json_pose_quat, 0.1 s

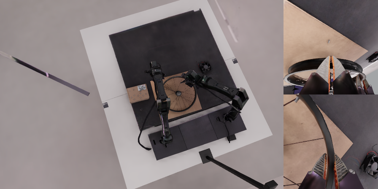R 412 -66 105, 40 1 -92, 60 -75 26, 14. L 485 140 87, -9 -41 -91, 52 -80 31, 4. Camera 196 416 1303, 18 -6 -98, -33 -94 0
{"right": {"position": [0.412, -0.066, 0.105], "rotation": [0.069, 0.916, 0.344, 0.194], "gripper": 0.014}, "left": {"position": [0.485, 0.140, 0.087], "rotation": [0.189, 0.944, 0.253, -0.098], "gripper": 0.004}}

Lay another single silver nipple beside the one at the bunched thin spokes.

{"right": {"position": [0.413, -0.064, 0.106], "rotation": [0.066, 0.916, 0.345, 0.194], "gripper": 0.009}, "left": {"position": [0.479, 0.140, 0.039], "rotation": [0.170, 0.942, 0.257, -0.134], "gripper": 0.000}}
